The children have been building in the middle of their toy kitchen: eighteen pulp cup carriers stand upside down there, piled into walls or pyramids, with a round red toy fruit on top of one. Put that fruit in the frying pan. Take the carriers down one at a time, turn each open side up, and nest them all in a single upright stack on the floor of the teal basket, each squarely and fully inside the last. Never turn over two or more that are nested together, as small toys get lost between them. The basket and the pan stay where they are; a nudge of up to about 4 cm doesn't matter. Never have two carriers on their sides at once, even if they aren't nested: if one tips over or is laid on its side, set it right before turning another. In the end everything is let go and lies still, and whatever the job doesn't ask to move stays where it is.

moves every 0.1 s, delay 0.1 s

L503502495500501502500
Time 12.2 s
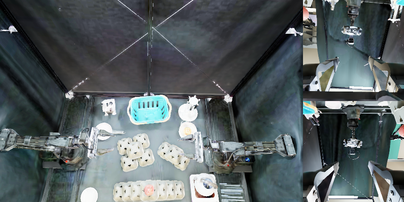C564 R537745302400503505495499400061 L456739306600494499502507600061

L507503490500503505500
L516507476500508512500
L524506464500512516500
L533509450502515522500
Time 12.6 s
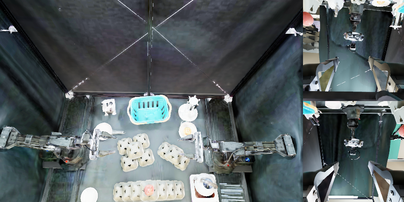C564 R537745302400503505495499400061 L459742302600504494506509599061

L539512441503517526500
L542513436505516529500
L543514434507515529500
L540511439509513526500
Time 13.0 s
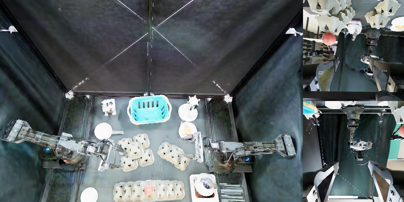C564 R537745302400503505495499400061 L472748283590537476521512597061

L538509443509511524500
L531505452507509519500
L525502460506507515500
L517496472503505509500
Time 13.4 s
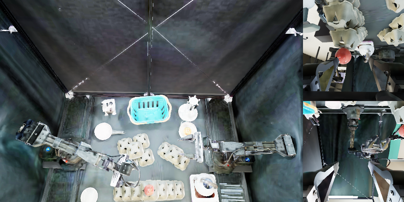C564 R537745302400503505495499400061 L485755265570565472529510595061

L512493480502503505500
L506490488
L503489493
L502487495
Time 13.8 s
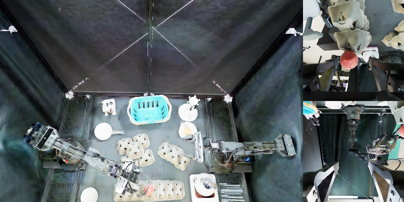C564 R537745302400503505495499400061 L488757259563572472531509595061

L502487496499501497500
L501487496499501497500
L501486496499501497500
L500489497
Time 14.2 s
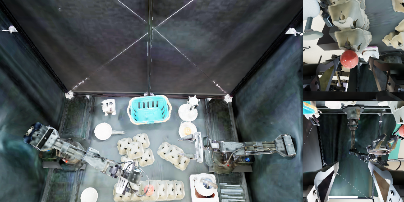C564 R537745302400503505495499400061 L489756259563572472531509594061

L500492499
L500493500
L500495500
L500497500
